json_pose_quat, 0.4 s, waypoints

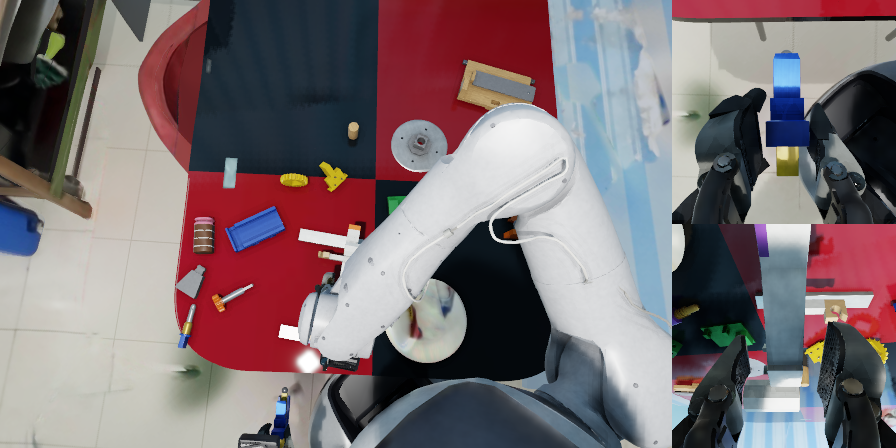R 294 -81 150, 17 -20 -97, 76 65 0, 47. L 165 194 71, 53 -46 -71, -66 -75 0, 26. Camera 253 -33 994, 17 -14 -97, -64 -77 0
{"right": {"position": [0.294, -0.081, 0.150], "rotation": [0.120, 0.415, 0.900, -0.055], "gripper": 0.047}, "left": {"position": [0.165, 0.194, 0.071], "rotation": [0.134, 0.866, -0.326, 0.355], "gripper": 0.026}}

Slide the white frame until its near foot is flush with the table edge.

{"right": {"position": [0.296, -0.085, 0.132], "rotation": [0.119, 0.415, 0.900, -0.055], "gripper": 0.046}, "left": {"rotation": [0.135, 0.866, -0.325, 0.354], "gripper": 0.000}}
